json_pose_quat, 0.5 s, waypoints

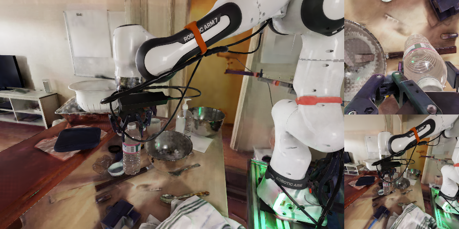R 525 214 223, 3 -1 -100, 57 82 1, 61. Camera 208 626 522, 35 -86 -38, -92 -40 4
{"arm": {"position": [0.525, 0.214, 0.223], "rotation": [0.015, 0.298, 0.954, 0.002], "gripper": 0.061}}

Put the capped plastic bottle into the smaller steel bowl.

{"arm": {"position": [0.487, 0.145, 0.306], "rotation": [0.023, 0.302, 0.953, -0.018], "gripper": 0.021}}
